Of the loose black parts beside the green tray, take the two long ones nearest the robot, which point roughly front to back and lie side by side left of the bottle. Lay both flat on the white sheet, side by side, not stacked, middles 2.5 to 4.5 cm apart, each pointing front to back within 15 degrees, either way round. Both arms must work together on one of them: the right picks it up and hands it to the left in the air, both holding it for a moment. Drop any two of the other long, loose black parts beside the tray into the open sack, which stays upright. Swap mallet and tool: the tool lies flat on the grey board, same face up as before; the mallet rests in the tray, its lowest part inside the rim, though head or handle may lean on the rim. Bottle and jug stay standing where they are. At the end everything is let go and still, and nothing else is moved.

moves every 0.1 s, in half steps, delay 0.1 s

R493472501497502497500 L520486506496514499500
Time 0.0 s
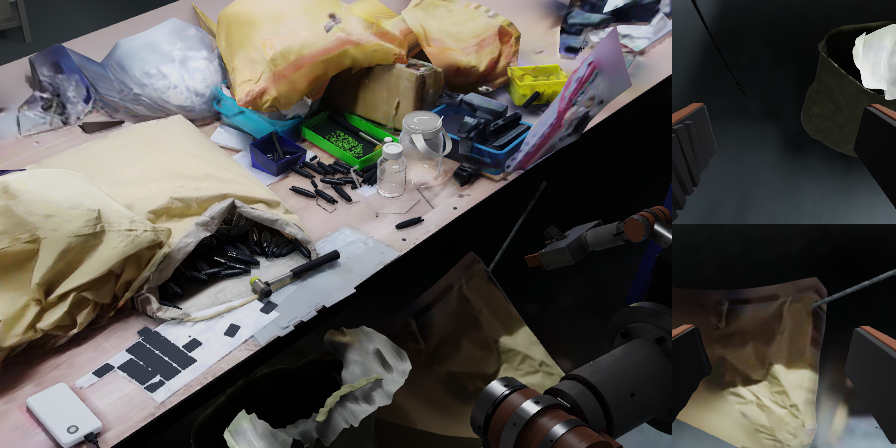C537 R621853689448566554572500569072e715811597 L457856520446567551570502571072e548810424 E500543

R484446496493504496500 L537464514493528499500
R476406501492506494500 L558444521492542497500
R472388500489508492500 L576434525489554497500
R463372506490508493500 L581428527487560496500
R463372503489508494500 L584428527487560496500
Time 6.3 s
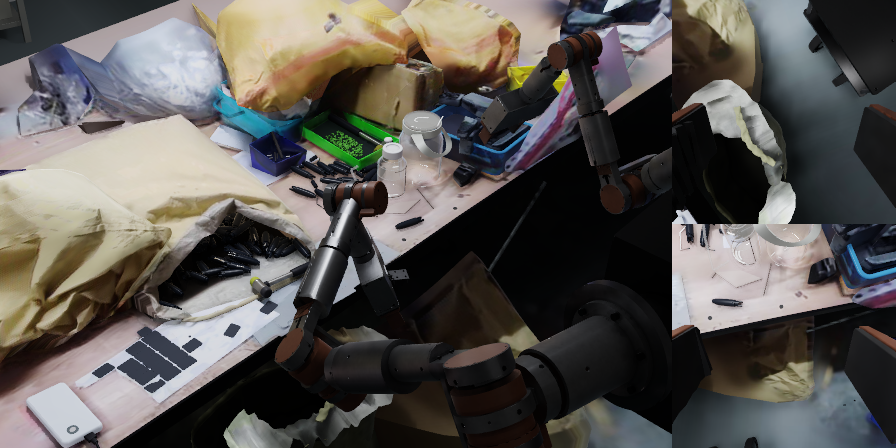C537 R591779704472586543584500555072e645780645 L528805586537592507518500402072e488756507 E500543

B519501503
B519501502
B519501502
B519501502
B519501503
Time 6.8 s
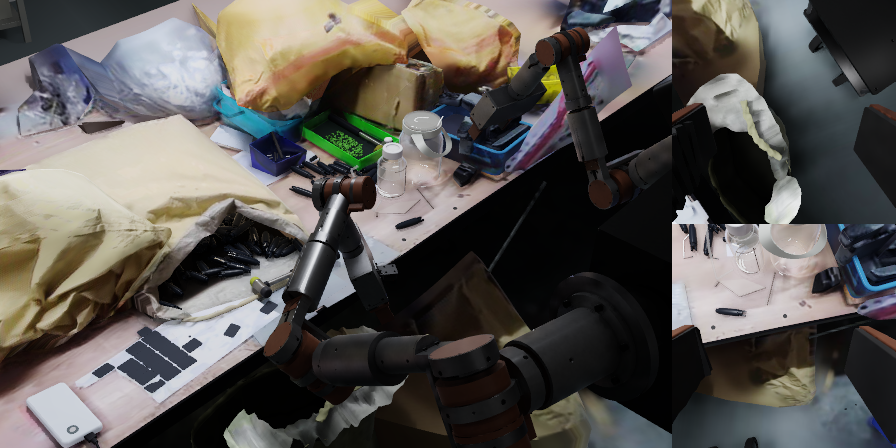C537 R586779708472586543583500555072e640780649 L524805590537592507518500402072e484756511 E500543

B519501503
B519501503
B519501502
B519501502
B519501502
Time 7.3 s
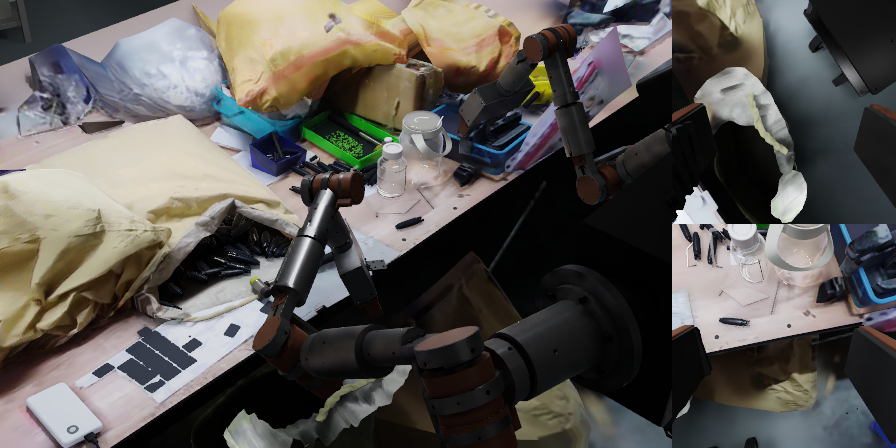C537 R580779711472586543583500556072e635780653 L519805594537592508519500402072e479756514 E500543

B519501502
B519501502
B518501502
B518501503
B519501503
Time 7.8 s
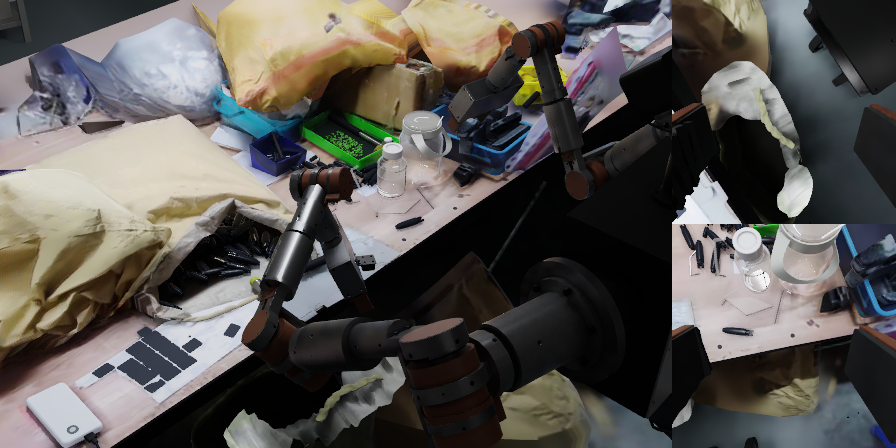C537 R575779715472586542583500556072e630780657 L514805597537592508519500402072e475756518 E500543

B519501502
B519501502
B519501502
B519501502
B519501502
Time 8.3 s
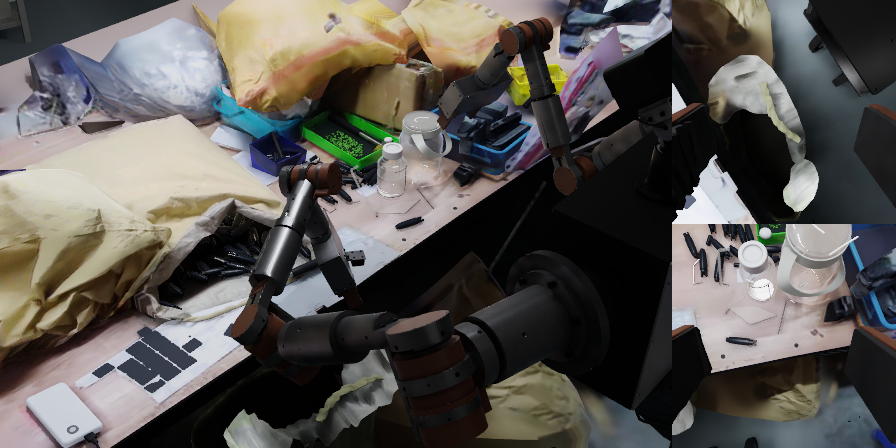C537 R569779719472586542583500556072e625780662 L509805601537592508520500402072e470756521 E500543

B519501502
B519501503
B519501503
B519501502
B519501502
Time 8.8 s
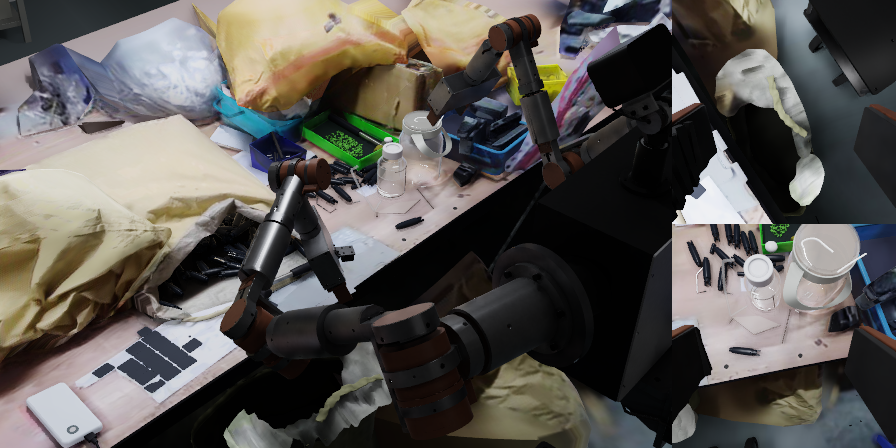C537 R564779723471586542582500557072e620780666 L504805604537592508520500402072e466756524 E500543

B519501502
B519501502
B519501503
B519501503
B519501502
